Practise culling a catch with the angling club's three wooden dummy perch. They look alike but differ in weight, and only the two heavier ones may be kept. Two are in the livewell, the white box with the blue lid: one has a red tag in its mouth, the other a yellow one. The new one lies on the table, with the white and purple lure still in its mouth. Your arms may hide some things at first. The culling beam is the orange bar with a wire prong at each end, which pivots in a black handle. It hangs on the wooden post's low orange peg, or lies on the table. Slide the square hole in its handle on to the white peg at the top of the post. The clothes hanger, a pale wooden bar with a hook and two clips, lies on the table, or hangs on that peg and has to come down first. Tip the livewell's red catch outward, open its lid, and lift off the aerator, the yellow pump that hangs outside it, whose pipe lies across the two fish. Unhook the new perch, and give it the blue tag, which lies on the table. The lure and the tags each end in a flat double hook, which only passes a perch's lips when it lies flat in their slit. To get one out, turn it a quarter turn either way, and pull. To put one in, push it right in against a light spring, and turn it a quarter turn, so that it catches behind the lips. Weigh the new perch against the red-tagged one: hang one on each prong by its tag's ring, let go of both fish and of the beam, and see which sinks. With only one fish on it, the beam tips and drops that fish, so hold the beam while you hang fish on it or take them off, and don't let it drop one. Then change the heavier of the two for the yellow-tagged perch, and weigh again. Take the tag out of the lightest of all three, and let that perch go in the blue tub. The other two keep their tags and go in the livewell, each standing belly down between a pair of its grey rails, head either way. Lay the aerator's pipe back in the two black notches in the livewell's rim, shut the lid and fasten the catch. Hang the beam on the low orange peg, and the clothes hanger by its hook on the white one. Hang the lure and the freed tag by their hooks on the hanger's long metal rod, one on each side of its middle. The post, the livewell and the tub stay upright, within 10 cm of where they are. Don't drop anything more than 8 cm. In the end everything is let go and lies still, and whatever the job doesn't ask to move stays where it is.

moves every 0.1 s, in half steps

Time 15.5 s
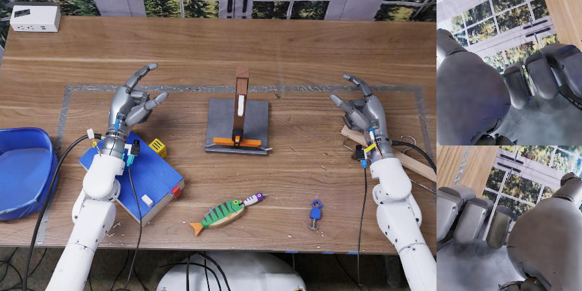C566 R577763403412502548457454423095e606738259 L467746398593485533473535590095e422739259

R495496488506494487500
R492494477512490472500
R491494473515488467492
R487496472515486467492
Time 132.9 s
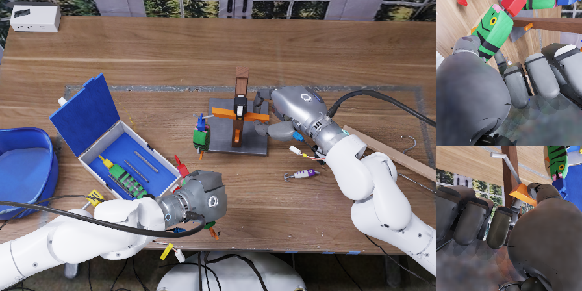C566 R521724365455588515492513401010e621721267 L490742326476582551589498546028e386685255

L401488535519490482490e519652341
L369490547518480478490e526650329
L361500545511476484490e522610351
L370510535504474493490e518566382
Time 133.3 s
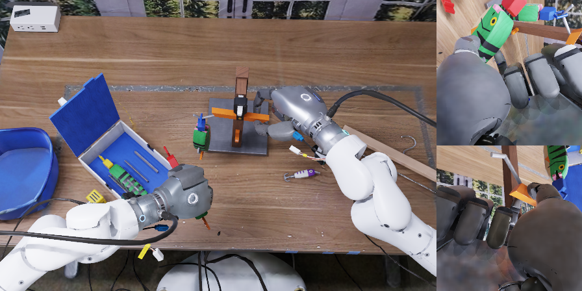C566 R521724365455588515492513401010e621721267 L480740331483580558587485547028e389703240

L394524537495478495490e509526438
L435524542492486490490
L443530551491488487490
L464522532492492492490
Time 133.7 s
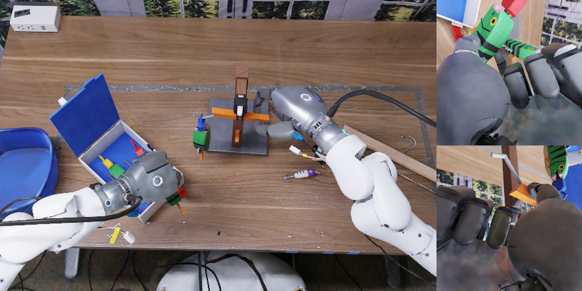C566 R521724365455588515492513401010e621721267 L466744339483583553581481556028e390706235

L470528533488492492490
L472536542482492489490
L460544555480488488490
L472532536486492492490
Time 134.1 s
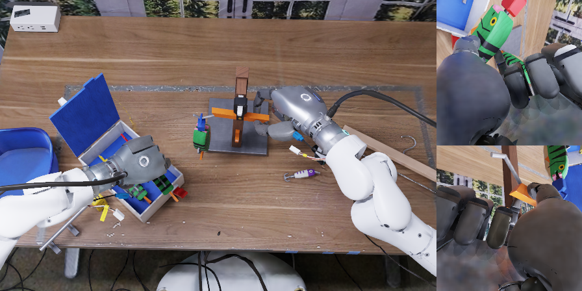C566 R521724365455588515492513401010e621721267 L461750347486589543576482562028e389704242

L474532534486494492490e508514538
L472538542482492491490e513522551
L464544556478488488490
L475530537486494492490
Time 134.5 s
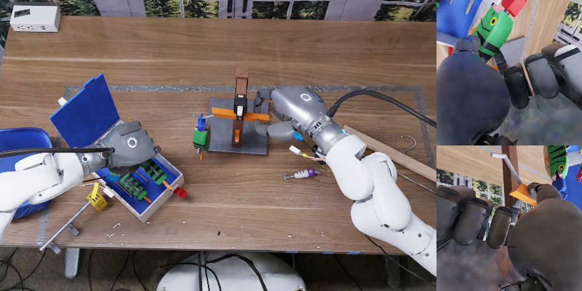C566 R521724365455588515492513401010e621721267 L455756356490594532571484568028e391706251

L476534533486494492490
L475542539482492489490
L468548547480490490490
L478534533485494494490
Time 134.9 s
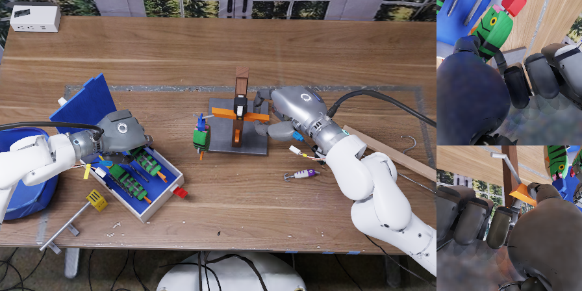C566 R521724365455588515492513401010e621721267 L450763363495598521567488573028e394709260

L489534516493496496490
L495538505
L496542499
L498536499
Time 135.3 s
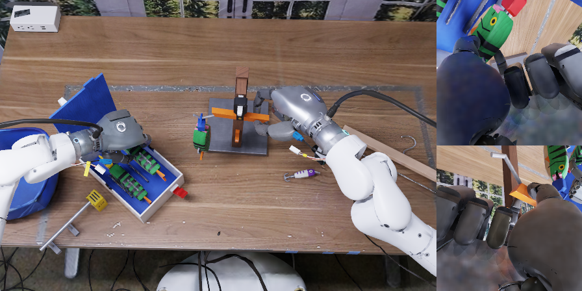C566 R521724365455588515492513401010e621721267 L449769365496598520566488574028e396711263

L498528499
L499522498496500499490
L500518500
L500518500
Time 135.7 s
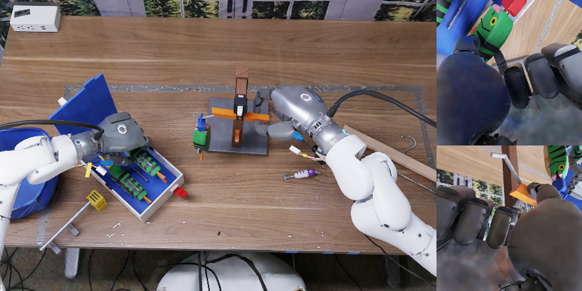C566 R521724365455588515492513401010e621721267 L449773366496598519566488574028e397713264

L498520499
L498520499
L499514498
L501506498
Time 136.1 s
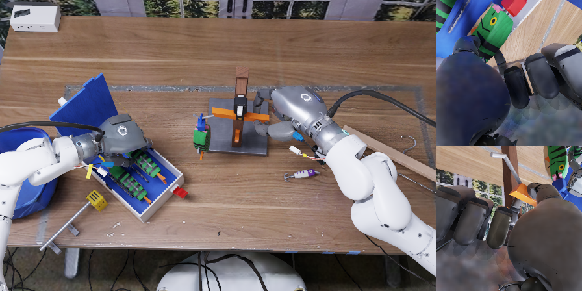C566 R521724365455588515492513401010e621721267 L449776366496598518566489574028e398714264

L501504498
L501504498
L501504498
L501504498
L501502498
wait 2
L501520498
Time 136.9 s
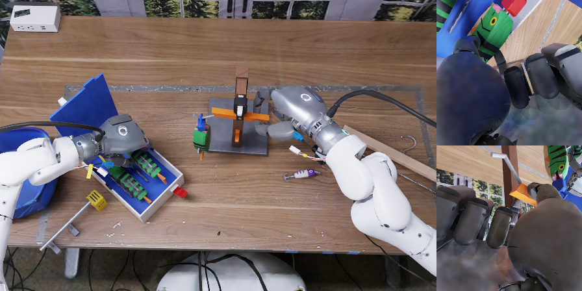C566 R521724365455588515492513401010e621721267 L449776366496598518566489574028e398714264

L501534496
L502534494
L499528496
L500524500
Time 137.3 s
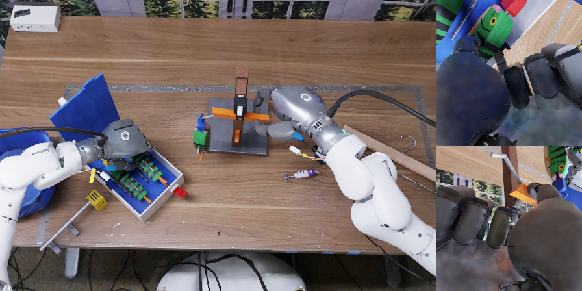C566 R521724365455588515492513401010e621721267 L449782365496598518566489574028e399715264

L499524498
L501516498
L500512500
L500514500
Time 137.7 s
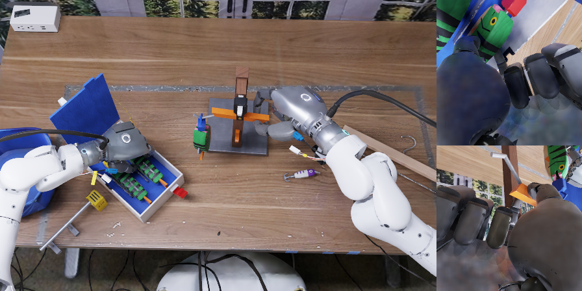C566 R521724365455588515492513401010e621721267 L449785365496598518566489574028e400717264

L500516500
L500516500
L500512500
L500506500
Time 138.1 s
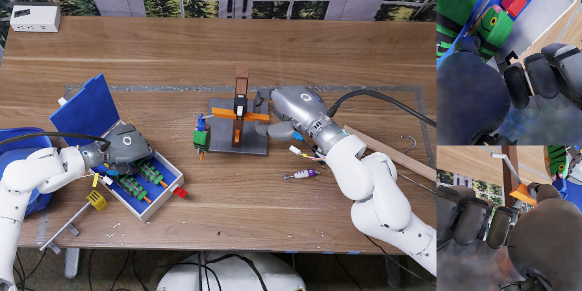C566 R521724365455588515492513401010e621721267 L449788365496598518566489574028e401717264

hold
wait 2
R502498501501500496492
R502498501500500492492
R500496500501500490492
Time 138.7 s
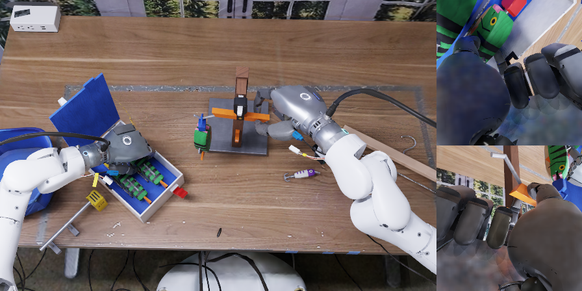C566 R521724365458589516493514401010e621720269 L449788365496598518566489574028e401717264

R500496500499500489492
R500496500499500489492 L500500500499500502514
R500496500501500490492 L500500500499500502509
R500496500501500490492 L500500500500500500509
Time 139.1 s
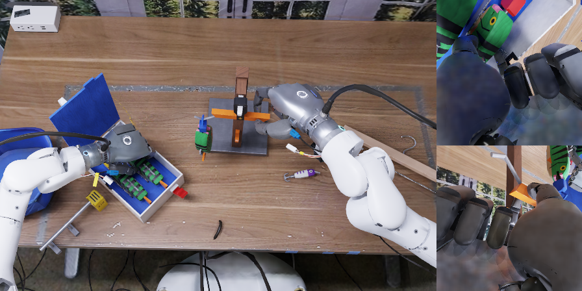C566 R521723365464592515493514401010e621717273 L449788365496598518566489574032e401717264

R498496499499500489492
R498496499499500489492 L500476500
R498496499499500489492 L498452499
R498498499500500494492 L493434496499500504500
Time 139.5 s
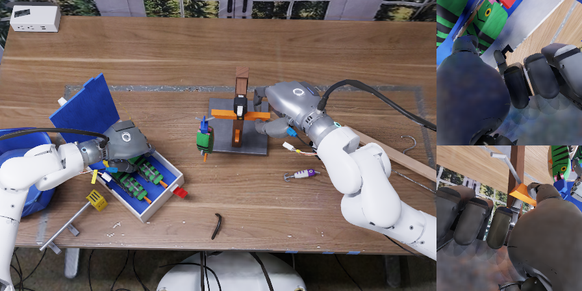C566 R521722365471595515494514401010e620714277 L449782365496598517566490575032e399715264

L489434493
L475450477491502510500
L464468465488504515500
L465476468488502515500
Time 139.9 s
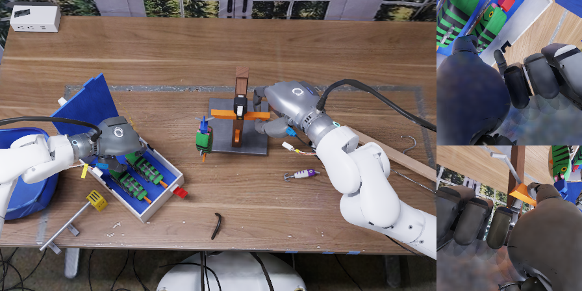C566 R521722365471595515494514401010e620714278 L444773360489599511566499575032e396710263

L476482475491502510500
L482502481494502509500
L486516484494502507500
L490520485495502505500
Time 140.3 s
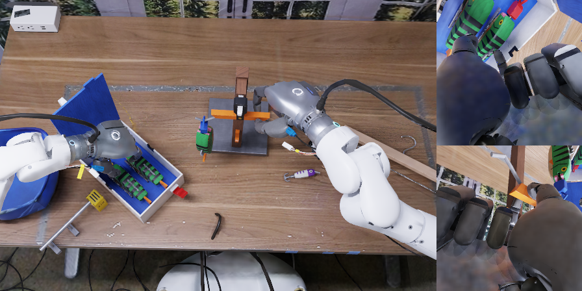C566 R521722365471595515494514401010e620714278 L442773357485599507567505574032e394708263

L488516491
L488514492497500503500
L490514491
L491516489496500505500
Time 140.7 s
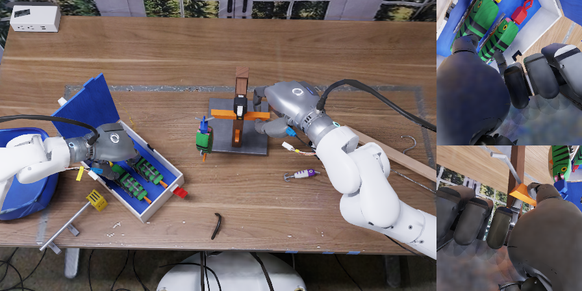C566 R521722365471595515494514401010e620714278 L440775356484599505567507574032e394708263

L491516489496500505500
L493510494
L495506495
L497504497
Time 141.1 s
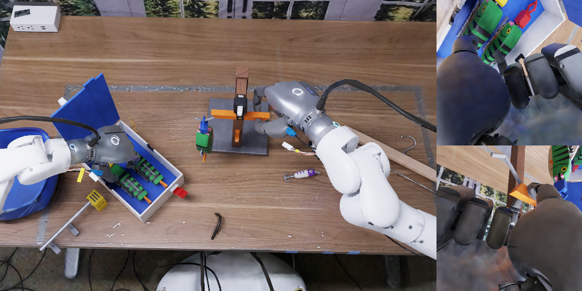C566 R521722365471595515494514401010e620714278 L439777355482598504567509574032e395708263

L497502497
L497502497
L497502497
L497502497
L497502497
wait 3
L498518499
L500532500
L503538497
L505530497
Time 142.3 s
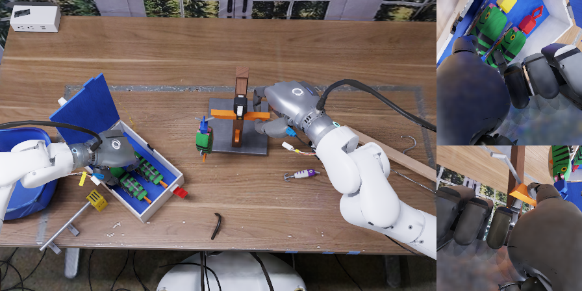C566 R521722365471595515494514401010e620714278 L439782355481598504567510573032e395710263

L502524499
L502518501
L502518499
L502516499
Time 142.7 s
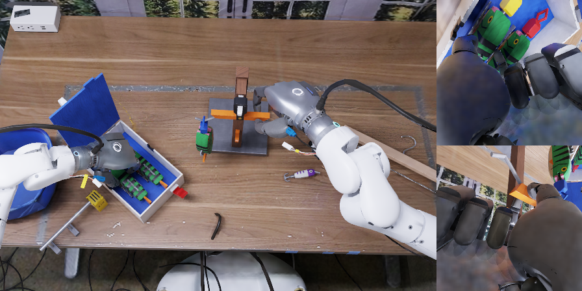C566 R521722365471595515494514401010e620714278 L439786355481598504567510573032e396711263

L502518499
L502512501
L504508499
L502508501
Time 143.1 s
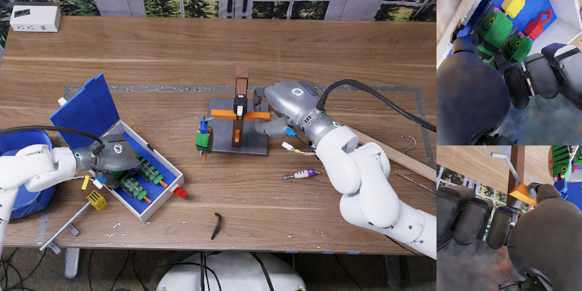C566 R521722365471595515494514401010e620714278 L439787355481598504567509574032e397712263

L502508501498500499467
L502506499498500499467
L502502501498500499475
L502502501500500500475
